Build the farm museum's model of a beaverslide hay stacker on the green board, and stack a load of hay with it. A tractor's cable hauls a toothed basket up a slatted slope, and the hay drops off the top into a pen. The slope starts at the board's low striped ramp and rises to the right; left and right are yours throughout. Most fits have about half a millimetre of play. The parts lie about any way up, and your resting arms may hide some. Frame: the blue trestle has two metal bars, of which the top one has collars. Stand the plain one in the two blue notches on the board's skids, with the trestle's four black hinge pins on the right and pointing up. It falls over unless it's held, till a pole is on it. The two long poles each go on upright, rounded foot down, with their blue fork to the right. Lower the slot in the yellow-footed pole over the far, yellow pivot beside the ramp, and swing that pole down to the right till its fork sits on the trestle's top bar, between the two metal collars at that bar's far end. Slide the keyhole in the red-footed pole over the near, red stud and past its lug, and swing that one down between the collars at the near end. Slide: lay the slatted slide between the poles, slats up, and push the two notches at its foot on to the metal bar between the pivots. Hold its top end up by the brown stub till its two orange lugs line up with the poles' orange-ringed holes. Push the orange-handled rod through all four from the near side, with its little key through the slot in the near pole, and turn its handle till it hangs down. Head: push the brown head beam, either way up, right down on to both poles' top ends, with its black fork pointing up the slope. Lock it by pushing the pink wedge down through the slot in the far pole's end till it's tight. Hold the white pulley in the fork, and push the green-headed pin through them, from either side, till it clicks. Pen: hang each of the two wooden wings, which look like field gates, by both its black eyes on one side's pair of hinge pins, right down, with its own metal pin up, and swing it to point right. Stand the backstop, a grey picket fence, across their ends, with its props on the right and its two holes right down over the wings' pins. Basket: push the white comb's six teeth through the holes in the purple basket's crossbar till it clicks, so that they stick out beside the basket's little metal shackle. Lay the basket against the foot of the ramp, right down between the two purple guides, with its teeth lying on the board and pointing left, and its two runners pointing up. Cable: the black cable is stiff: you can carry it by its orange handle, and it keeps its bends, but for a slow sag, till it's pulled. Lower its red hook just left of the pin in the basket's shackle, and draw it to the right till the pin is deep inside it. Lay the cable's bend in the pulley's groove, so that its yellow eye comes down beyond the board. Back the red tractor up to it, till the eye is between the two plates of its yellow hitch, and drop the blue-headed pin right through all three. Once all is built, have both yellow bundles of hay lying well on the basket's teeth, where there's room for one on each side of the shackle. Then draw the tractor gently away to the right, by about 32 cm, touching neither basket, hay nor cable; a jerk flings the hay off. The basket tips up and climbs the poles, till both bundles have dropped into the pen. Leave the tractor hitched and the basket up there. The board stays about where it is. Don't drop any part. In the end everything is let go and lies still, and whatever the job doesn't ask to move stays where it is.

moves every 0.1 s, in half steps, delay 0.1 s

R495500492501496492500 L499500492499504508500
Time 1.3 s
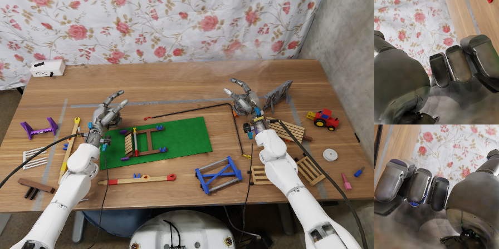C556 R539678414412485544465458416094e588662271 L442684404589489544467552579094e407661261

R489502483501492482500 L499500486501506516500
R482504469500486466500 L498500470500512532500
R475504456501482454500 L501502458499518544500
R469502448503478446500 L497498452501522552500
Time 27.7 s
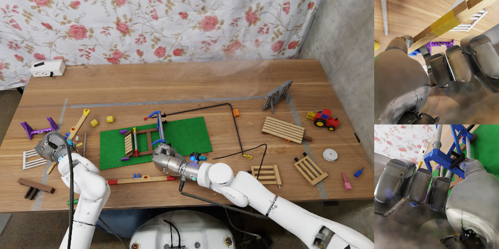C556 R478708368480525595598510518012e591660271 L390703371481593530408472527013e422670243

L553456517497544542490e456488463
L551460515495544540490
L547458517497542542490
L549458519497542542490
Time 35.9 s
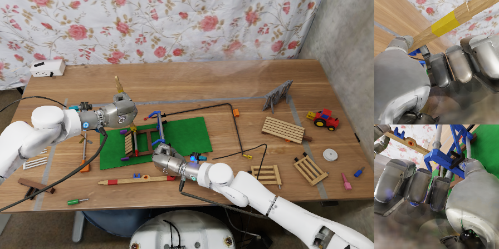C556 R478708368480525595598510518012e591660271 L444673391488531594599494514013e377627265

L500492500500504498490
L500494502
L500498502
L500500502
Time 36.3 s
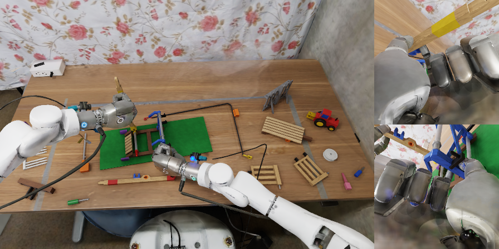C556 R478708368480525595598510518012e591660271 L444673390490531594599493513013e377627265

L500504502
L502506502
L502508500
L502508500
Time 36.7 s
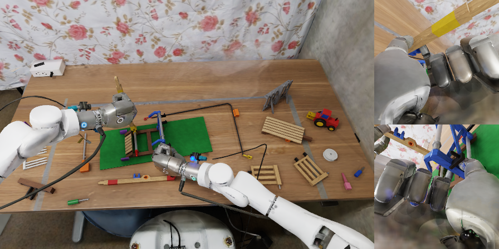C556 R478708368480525595598510518012e591660271 L444673391490530595599493512013e377627264

L500508498
L500508498
L502508498
L502508498
L502508496
L500508496
L500508496
L502508498
L502508498
L500508496
L500508496
L502508496
L500500498
L500494498
L502494496
L502492494502498500490
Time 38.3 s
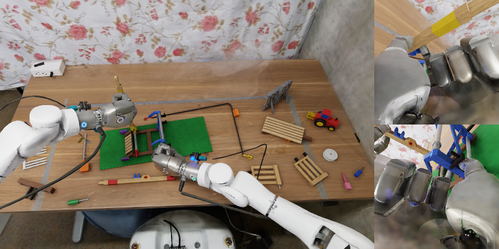C556 R478708368480525595598510518012e591660271 L444673391490531595599493512013e377627264

L502496496
L502498500
L502500502
L502502502
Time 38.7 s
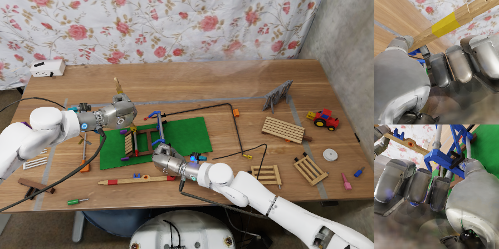C556 R478708368480525595598510518012e591660271 L444673390489530595599493513013e377627264

L502506500
L502508500
L502508500
L502508498
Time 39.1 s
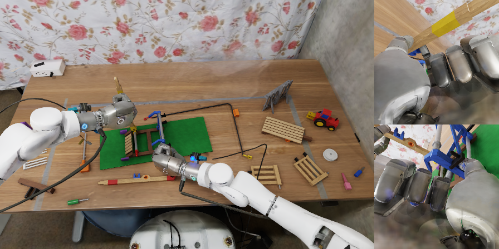C556 R478708368480525595598510518011e591660271 L444673390489529595599493513013e377627264

L502508498
L502508496
L502508496
L502508496
L502508496
L502508496
L502508496
L502508496
L502508496
L502508496
L502508496
L502504496
L502498498
L502496498
L500492498498500500490
L500496500
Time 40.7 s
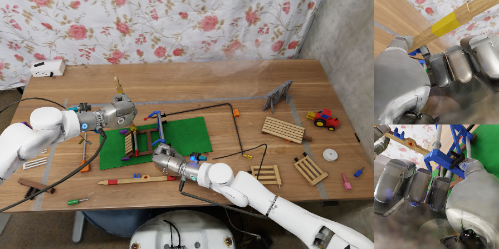C556 R478708368480525595598510518011e591660271 L444673390489531595599493514013e377627264

L502498502
L502500502
L502504502
L502506502
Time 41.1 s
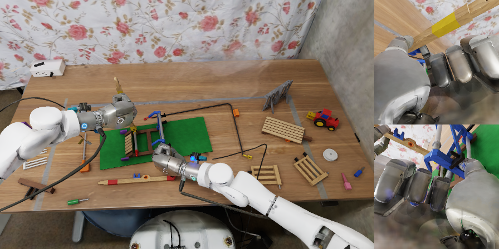C556 R478708368480525595598510518011e591660271 L444673390489531595599493514013e377627264

L502508500
L502508498
L502508498
L502508498
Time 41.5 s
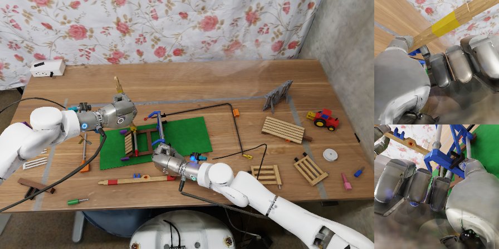C556 R478708368480525595598510518011e591660271 L444673391489530595599492514013e377627264

L502508498
L502508496
L502508496
L502508496
L502508496
L502508496
L502508496
L502508496
L502508496
L502508496
L502502496
L502496498
L502494498
L504492498
L504496500
L504498500
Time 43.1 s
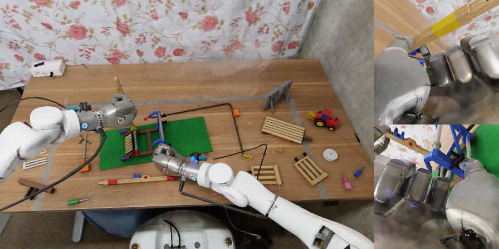C556 R478708368480525595598510518011e591660271 L444673390489531594599493514013e377627264

L502500502
L502504502
L504506500
L504508500
L502508498
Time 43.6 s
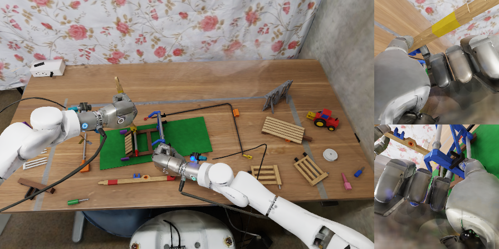C556 R478708368480525595598510518011e591660271 L444673391489530595599493514013e377627264

L502508498
L502508496
L502508496
L502508496
L502508496
L502508496
L502508496
L502508496
L502508496
L502508496
L502508496
L502508496
L502502496
L502498498
L500494498
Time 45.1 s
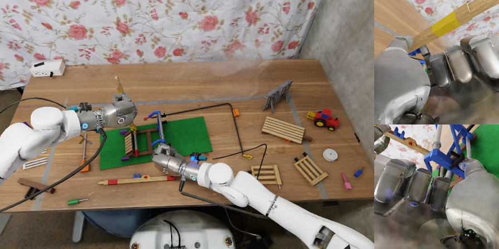C556 R478708368480525595598510518011e591660271 L444673391489530595599492514013e377627264

L500492498498500498490
L500496500
L500498502
L502500502
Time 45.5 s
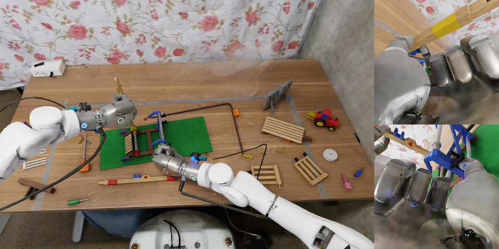C556 R478708368480525595598510518011e591660271 L444673390489532594599492514013e377627264

L502504502
L502506502
L502508500
L502508498
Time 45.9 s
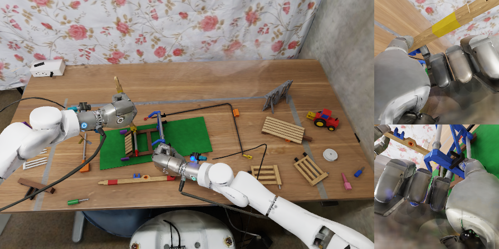C556 R478708368480525595598510518011e591660271 L444673391489531595599491514013e377627264

L502508498
L502508498
L502508498
L502508496
L502508496
L502508496
L502508496
L502508496
L502508496
L502508496
L502508496
L502508496
L502502498
L502496498
L502492498
L502488498
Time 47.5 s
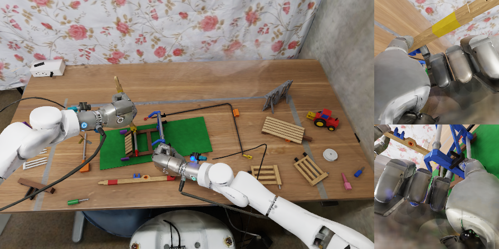C556 R478708368480525595598510518011e591660271 L444673390489531594599492514013e377627264

L502488500
L502488502
L502488504
L502488504
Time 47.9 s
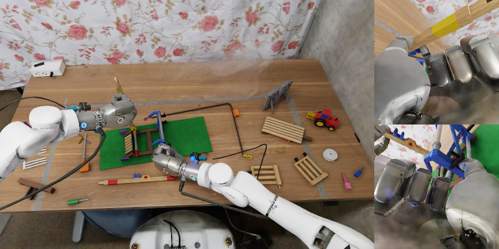C556 R478708368480525595598510518011e591660271 L444673390489532594599492514013e377627264

L502490504
L502490504
L500490504
L500494504
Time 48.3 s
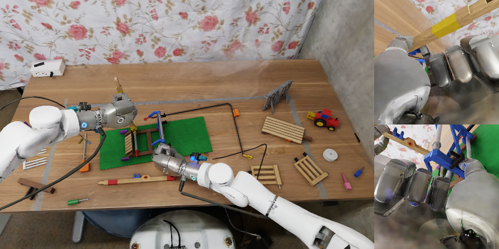C556 R478708368480525595598510518011e591660271 L444672390490532594599492514013e377627264

hold
hold
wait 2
L500500500496500500490
L500502502492500499490
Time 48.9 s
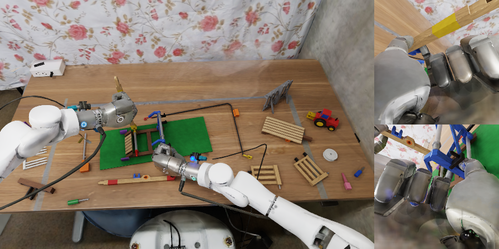C556 R478708368480525595598510518011e591660271 L444671390489532594599492514013e377627264

L502502502494500500490
hold
L500504496
L500504496
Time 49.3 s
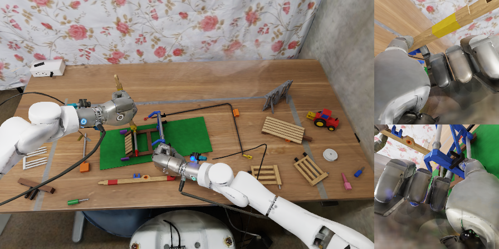C556 R478708368480525595598510518011e591660271 L444671391489534593599492514013e377627266

L500504498
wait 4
L500500498
L500500496
L500504498
L500504500
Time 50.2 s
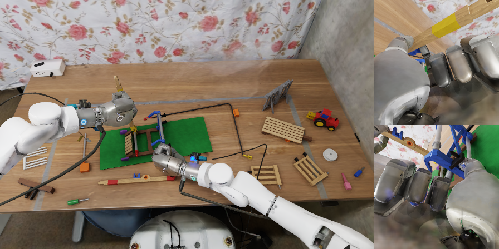C556 R478708368480525595598510518011e591660271 L444672390489535593599492514013e377627266

L500506500
L502508500
L502510500
L502510500
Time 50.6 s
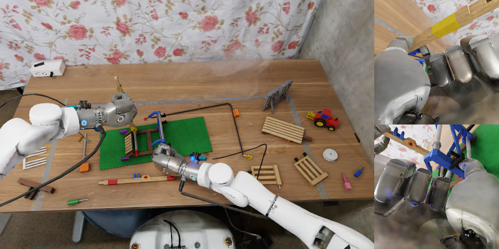C556 R478708368480525595598510518011e591660271 L444673390489534593599492514013e377627265

L500506498
hold
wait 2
L500506500
L500508500
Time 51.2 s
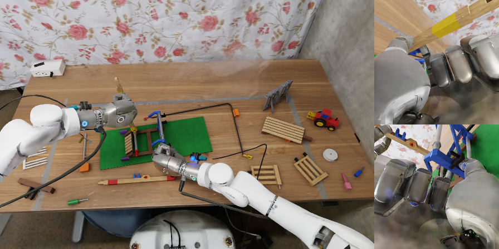C556 R478708368480525595598510518011e591660271 L444674390489534593599492514013e377627265

L502512500
L502510500
L502510500
L500510500
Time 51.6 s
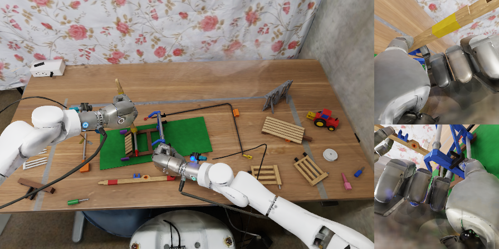C556 R478708368480525595598510518011e591660271 L444676390489534593599492514013e378628265

L500506500
L502504500
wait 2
L514502503497502510490
L528502506495502518490
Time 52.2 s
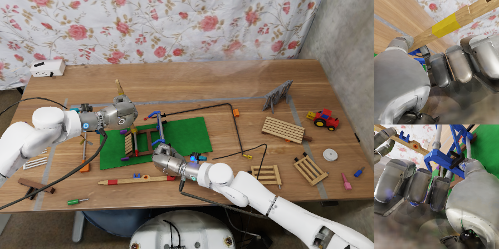C556 R478708368480525595598510518011e591660271 L445676391489535593599494514013e379629268

L548506507494502532490
L560508508493502540490
L566514506491502544490
L566518504491502544490
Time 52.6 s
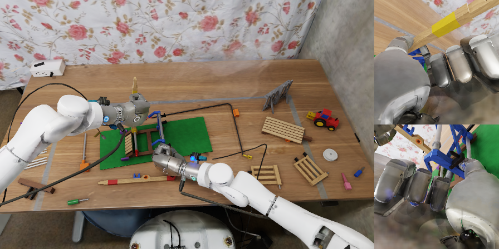C556 R478708368480525595598510518011e591660271 L454677393480535592597520514013e387630281

L564524504491502544490
L562526504489502543490
L552528503492502538490e583474585
L544526505494502534490e572468569
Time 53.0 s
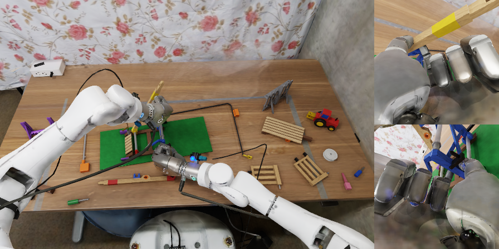C556 R478708368480525595598510518011e591660271 L466681394470533590587547512012e403630299

L526520506494502524490
L518514503495502516490
L506506502497500508490
hold
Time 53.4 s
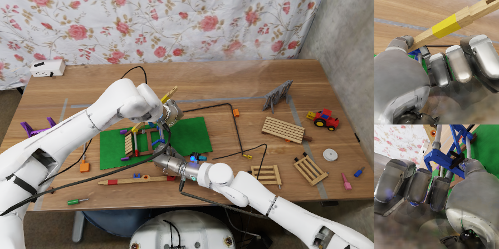C556 R478708368480525595598510518011e591660271 L471684395467531589581558509012e412627307

hold
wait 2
R500500500500500502491 L504504502500500506490
L510508503497500510490
R500500500500500504491 L514510505497500510490
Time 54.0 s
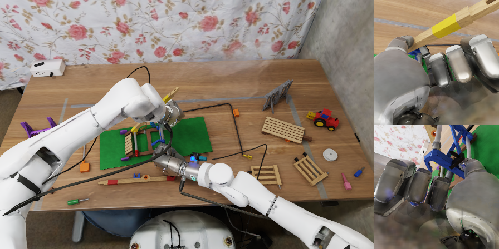C556 R478708368480525595598511518011e591660271 L472685395466531589579561509012e414626308

R502500502 L512510505497500510490
L512510503497500512490e527472522
L512510503497500512490e527470522
L508506503499500508490
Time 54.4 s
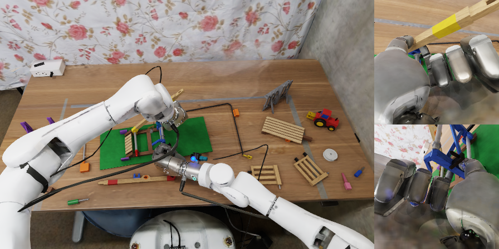C556 R478708368479525595598512518011e591660271 L474687396463530588574567508012e420622312

L508506503500500506490
L510508503497500508490
L510508503497502508490e519470515
L504502502e505476510
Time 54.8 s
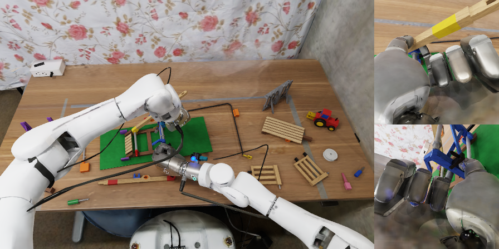C556 R478708368479525595598512518011e591660271 L475689396462529588571570507012e424619314

hold
hold
hold
R500500500500500502518 L502500500502500498518
R500500500500500502518 L502500500502500498518
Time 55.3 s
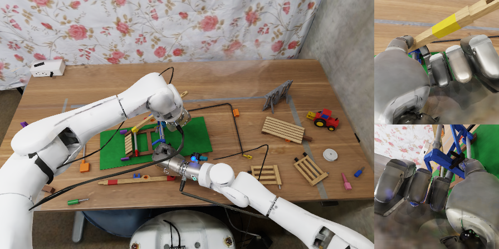C556 R478708368479525595598512518012e591660271 L475689396462529588570571507013e425617315

R500500500500500500514 L502500500500500500513
R498500496
R496498496
R498500498
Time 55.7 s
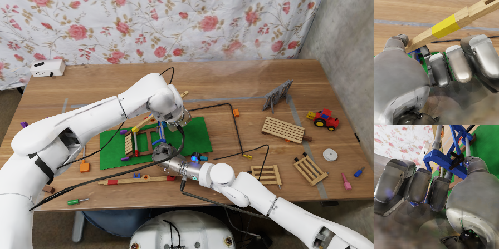C556 R478708368479525595598512518025e592660270 L476689396463529588570571507025e425617315

hold
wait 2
R503498488 L503498488
R506494476 L508494476
R511488457 L521486455498498496500
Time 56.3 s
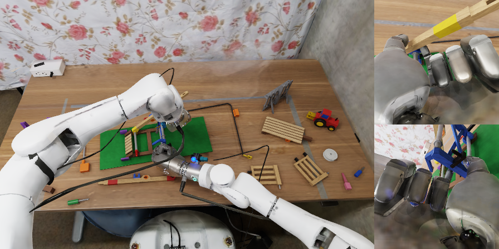C556 R478708366479525595597513518025e593659269 L476689394462529588570571507025e424618315

R513484447 L523478447500496494500
R513486461500502496494 L503470456497482482500
R511488481501504492494 L482472463492470467500e445500484
R512484499501504490500 L468478468489460459500e423494475
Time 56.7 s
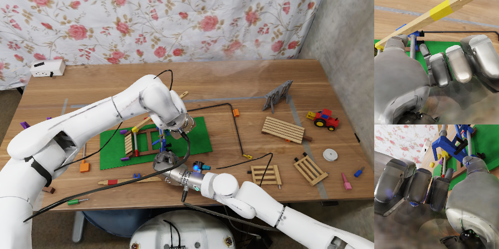C556 R480706359481526595598510517021e597658265 L477685383457539581578562512025e418619312

R512482503501504488500 L466478470491458457500
R512480505503504488493 L468488466489458457505
R508478505503504490493 L469496460487458455505
R508482505503504488493 L471498460489456455500e420516437
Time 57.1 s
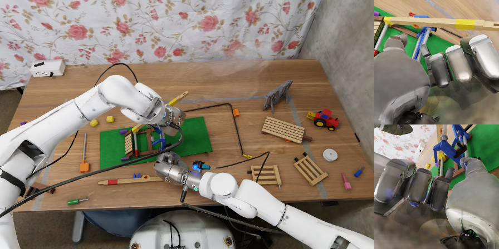C556 R482704358486527595599502514014e598657266 L471683375450560562586538533029e403621304

R510482505503504488500 L469502460489456455500e422516429
R508478505503504488500 L471508458487458457500
R508478503503504488500 L471512456487458455500
R506478502503504490492 L471516458487458455505
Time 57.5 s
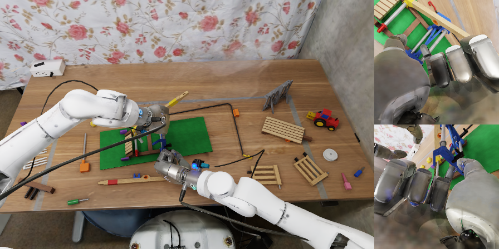C556 R485701359492527596599492511008e597657268 L464684367456580541581516557029e388624289

R504482502503504492492 L469520456487458455505
R510476503503506484500 L471526456487458455505
R514470503504508476500 L469530454487458457500
R508466503503506482500 L469534454485458457500
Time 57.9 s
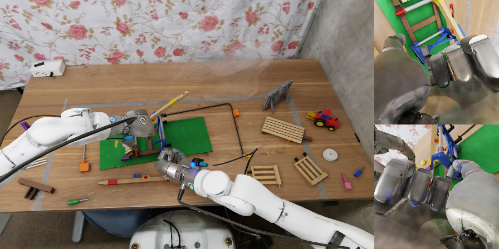C556 R489699359500526596598480505000e595657271 L458689359475594522562499578035e377623269

R502472502503504488500 L467538454485458457500
R500484502502502494500 L465544454487456457500
R496490502 L465550452485456457500e483470427
R498496502 L467556450485458459500e490476439
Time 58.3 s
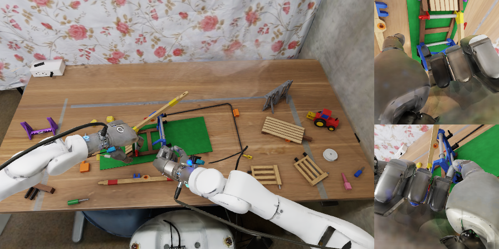C556 R489696359503525597597475503000e592658273 L452696350503600508534492594035e371617254

R500496502 L465558454485458459500
R500496502 L463558460486462463500
R500496502 L465562460486464467500
L472558464488470473500
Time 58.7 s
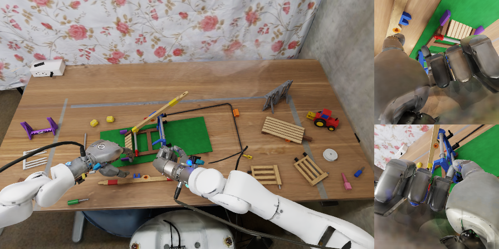C556 R489696359503525597597475503000e592658273 L447706343529596504505494600035e370614246

L476552468489476477500
L485536479493484484500
L489528483495490490500e506526476
L496514494498494494500e505520480
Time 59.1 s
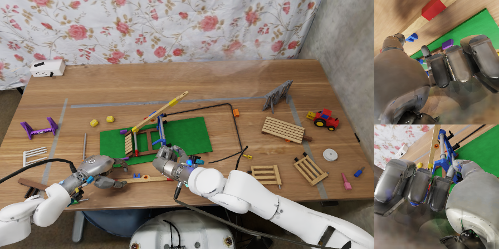C556 R489695359503525597597475503000e592658273 L444714338540591503493500600035e370616243

L494504500
L496496506
L498498502
L498500502
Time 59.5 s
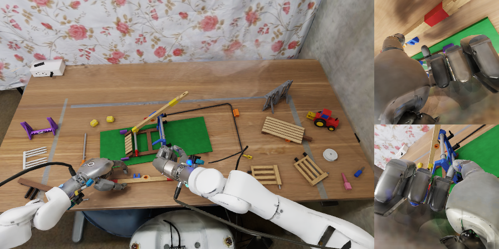C556 R489695359503525597597475503000e592658273 L443714338541591504491500600035e371619241

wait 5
L504510502500500500491
L508520503500502502491
L510524499
L508520499
L504516498e511532481
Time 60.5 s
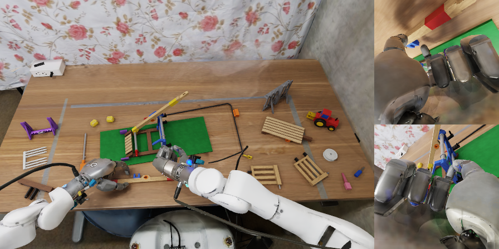C556 R489695359503525597597475503000e592658273 L445717339541591504492500600028e372623240

L504514498e514534477
L502512500
L500506502
L502510500500500500494
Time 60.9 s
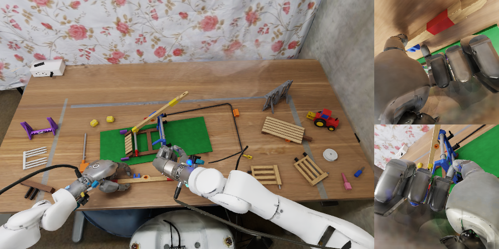C556 R489695359503525597597475503000e592658273 L446720339541591503492500600028e374628237

L506512498500500500494e511524487
L506510496500500500476e509520487
L500504498500500500479
L498502500500502500489
